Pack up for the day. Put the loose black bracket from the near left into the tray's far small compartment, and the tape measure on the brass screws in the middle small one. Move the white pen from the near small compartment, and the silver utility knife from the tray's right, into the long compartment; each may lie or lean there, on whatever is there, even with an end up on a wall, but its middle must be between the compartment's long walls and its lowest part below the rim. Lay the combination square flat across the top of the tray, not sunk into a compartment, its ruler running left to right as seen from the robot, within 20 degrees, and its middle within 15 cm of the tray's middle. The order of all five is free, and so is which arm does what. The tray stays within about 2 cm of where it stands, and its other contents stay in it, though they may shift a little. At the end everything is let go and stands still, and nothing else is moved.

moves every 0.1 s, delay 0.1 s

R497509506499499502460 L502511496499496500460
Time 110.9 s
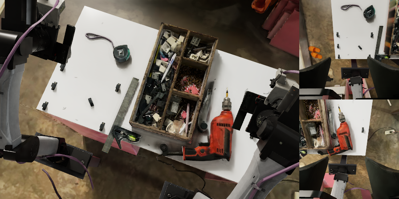C576 R573701287513589544595502468087 L435699341516587548594501467087

R494518512498498503460 L504522492498492500460
R492526518497498505468 L507531487498489500469
R490530522497498506490 L506530483499486500490
R489530522497498506495 L505528483500484500494
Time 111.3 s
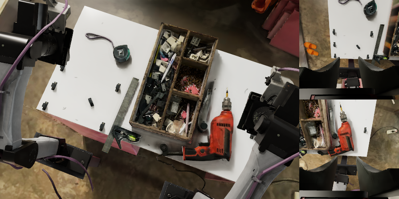C576 R572707290510591541595503469041 L438709339513589543596499472041

R488531523497498507500 L505529484500483500500
R486531524497498508500 L505532485500482500500
R486532525497498508500 L504534485500482500500
R488523518498499506500 L502521490501486500500
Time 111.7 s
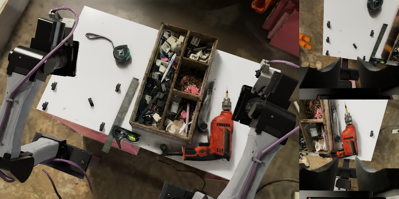C576 R569718297504593537596507472038 L440722333507591541599498487038

R488522518498499506500 L502520490501485500500
R488524520498498507500 L504524490502485500500
R486531524497497508500 L505532486500483500500
R488525517497498507500 L503521491501486500500
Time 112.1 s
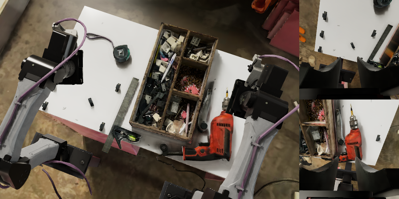C576 R567725302499594534596511473038 L442731329502592539600498498038

R487524518498498507500 L503521492501486500500
R487524521499498507500 L504525492502485500500
R485531524498497508500 L505533487500484501500
R487525517497498507500 L503522492501487500500
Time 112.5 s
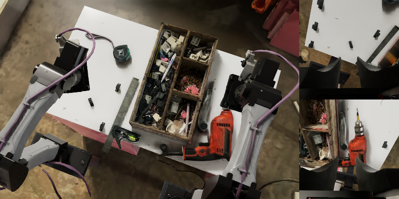C576 R565734308493595531596515475038 L444741325497593536599499511038

R488523515497498506500 L503520494502487500500
R489519517499498506500 L504520495503487500500
R488520518499498506500 L503522492501488501500
R489518516499499505500 L502519495501489501500
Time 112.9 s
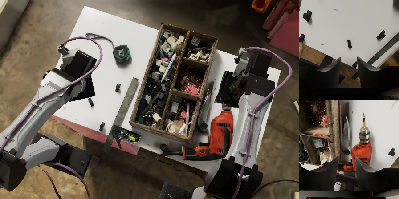C576 R562743313486596525595520476038 L446751320492594532597500525038

R491512514500499504500 L502514498502491501500
R492509513501499504500 L501513498502492501500
R493507512501499504500 L501511499502494501500
R493506513501499503500 L501510499501495501500
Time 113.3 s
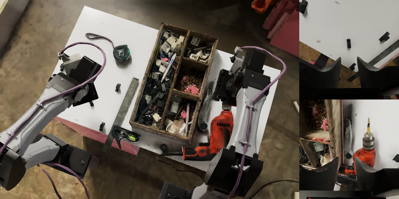C576 R560749315483596522595522477038 L447756318490595531594500533038

R493505513501499503500 L501509499501496501500
R494503514502499502500 L500509499501496501500
R495502515503499502500 L500509499501496502500
R496500515504499502500 L500508500501497502500
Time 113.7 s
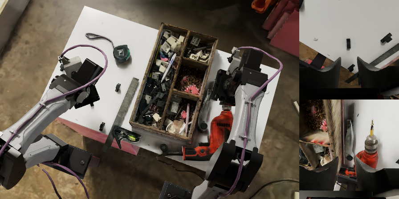C576 R559752316481596519594524477038 L447759317489595529593500537038

R496498514504500502500 L500505501501498502500
R497496513504500501500 L499502502
R497496512503500501500 L499501502
R497496511503499501500 L499501502
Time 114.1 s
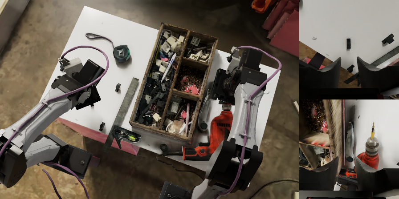C576 R558753316480596520594524477038 L448761317488595528592500539038

R498495512504499501500 L499501502
R498494512504500501500 L499501502
R498495510503500501500
R498497506
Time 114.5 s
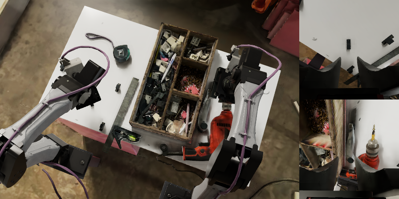C576 R558752318480596521594525477038 L448761317487595529592501539038

R499499503
hold
hold
hold
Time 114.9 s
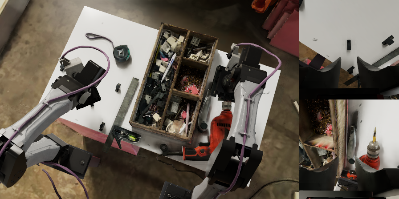C576 R557752319479595522594526478038 L447761317486594530592501539038

hold
R498511499500498500500 L499509501
R496521498500496500500 L498517503
R493535494498496500500 L496526502499499500500
R492543487495497501500 L495527501
R493539486495498501500 L495522500
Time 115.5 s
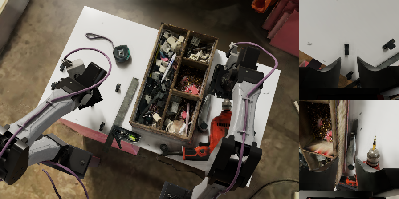C576 R557755323480594527594526480038 L448766319487594531592499539038

R495534486495498501500 L495517499
R495528487496499501500 L497514500
R495526487495499501500 L497512499
R495523487495499501500 L497510499
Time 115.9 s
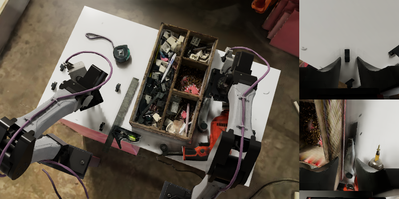C576 R556765322480594526595526480038 L448774319487594531592500540038

R496521488496499501500 L497506500
R497519487496499501500 L497505499
R497518487495499501500 L496505498
R498518487495499501500 L496505498
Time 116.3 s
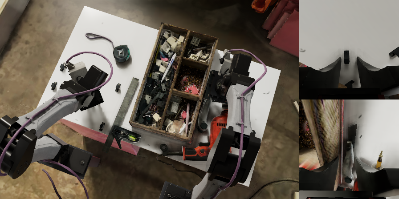C576 R556769322479594526595526481038 L448774319487594531592500539038

R498519487496499501500 L496505498
R498516487496499501500 L496505498
R498513486496499501500 L496505498
R498511486496499501500 L496505498
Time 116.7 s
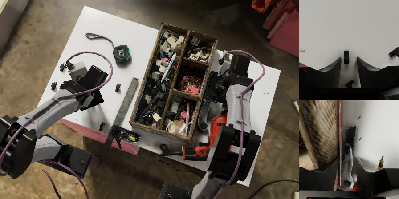C576 R556772322479594526595526481038 L448774319487594531592500539038

R498510486496499501500 L496505498
R498510487496499501500 L496505498
R498510487496499501500 L496505497
R498508488496499501500 L496505497
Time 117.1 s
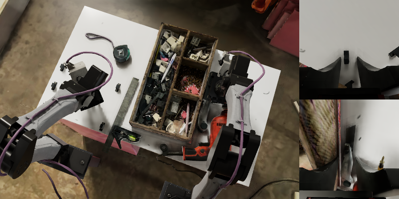C576 R556772322479594525595526480038 L448774319487594531592499539038

R498508489496499500500 L496505498
R498508489496499500500 L496505498
R498508489496499500500 L496505498
R498508489496499500500 L496505498
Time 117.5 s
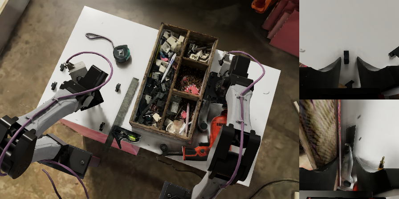C576 R556772322479594525594526480038 L448774319487594531592499539038

R498508489496499500500 L496505497
R498508489496499500500 L496505497
R498508489496499500461 L496505498498499501463
R498508489496499500461 L496505498498499501463
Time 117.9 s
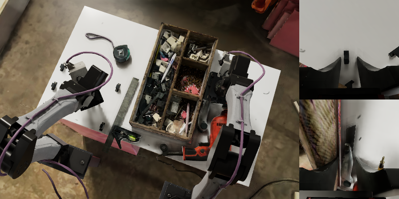C576 R555772322477594526594528481032 L448774319487594532592499539028

R503509489496500497476 L494503497498499501483
R503509489496500498475 L494503496498499501490
R503509488496500498475 L495503496498499501490
R503509489496499498490 L495503496498499501490
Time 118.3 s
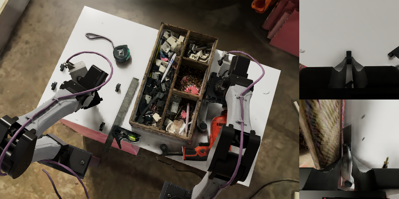C576 R555772322476594526594529481025 L448774320487594532592499539011

R504505488495504498490 L495491496499503501490
R505501488495508498490 L495479496500507500490
R505484488495509498490 L503461504503513499490
R505468489496510498490 L516446517508518496490
R505455495498508497490 L529449529510520494490
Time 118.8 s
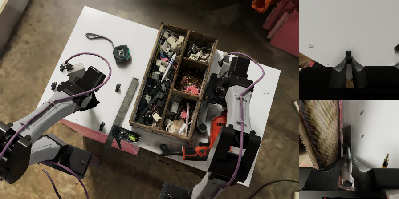C576 R554772319477595522593528477025 L446769317486594531594503533011

R507443509505506496490 L535459532509520495490
R510436518510504495490 L536469529506519496490
R509448517510503496490 L526479521503514497490
R507456513508503496490 L527481521503514497490
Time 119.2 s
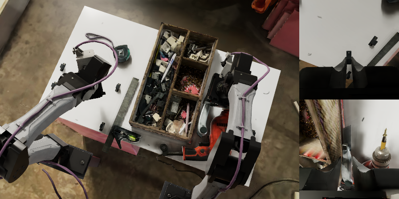C576 R554762317478596518592527472025 L455759326495592540599498517010

R506460509507503497490 L532479525504514497490
R506458509507503497490 L539477531505516496490
R506462510507503496490 L530480523505513496490
R506467510508503496490 L530481522504513496490
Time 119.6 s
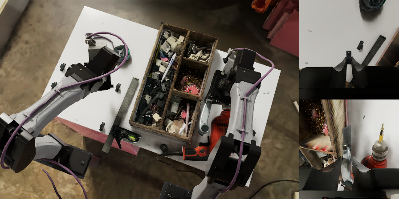C576 R555756317478596518592527472025 L463755333501590543600497505011

R506473508507503496490 L534480524504515496490
R506474507507503497490 L541478530505517496490
R506474507507503497490 L531481521504513496490
R505474508507502497490 L532482519504514497490
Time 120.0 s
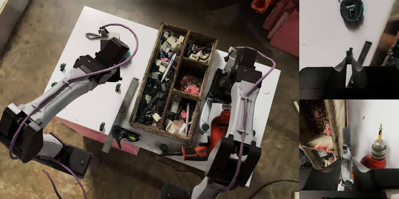C576 R555755318478596518592526472025 L471752340507589545600496493011

R505478507506502497490 L536482521505515496490
R503487504504501498490 L544481525506517496490
R502496501 L533484518504514497490
L534486517504514497490
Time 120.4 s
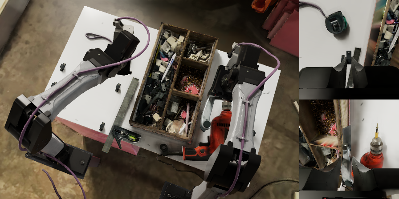C576 R556748319481595524593526472025 L481750346514587548598495480011

R501502500 L539486518505515496490
R501502500 L547486521505517496490
L536488514504514496490
L536489513504514496490
